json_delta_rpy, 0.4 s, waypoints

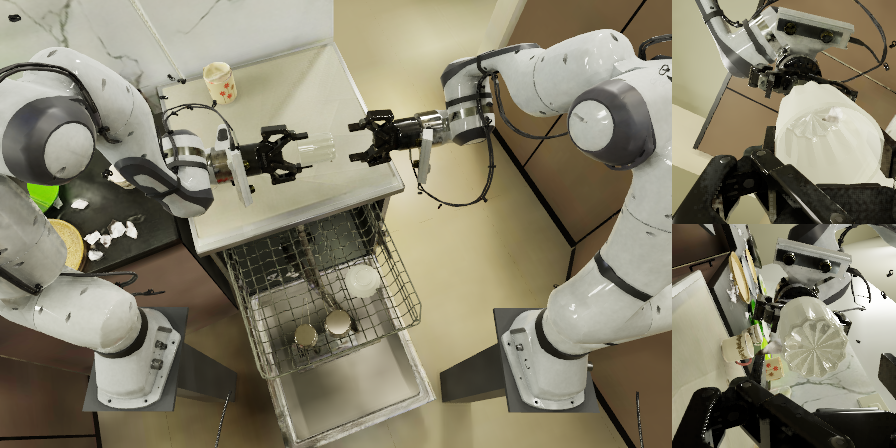R 417 -15 200, -21 98 0, 24 5 97, 88. L 400 80 198, 21 -98 0, -46 -10 -88, 71. Camera -191 17 1051, 42 0 -91, 0 -100 0

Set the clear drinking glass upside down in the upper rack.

{"right": {"position": {"x": -10.5, "y": 53.5, "z": -0.8}, "rotation": {"roll": -0.1, "pitch": 0.0, "yaw": -0.1}, "grip": 0.95}, "left": {"position": {"x": 0.1, "y": 0.1, "z": 0.1}, "grip": 0.36}}
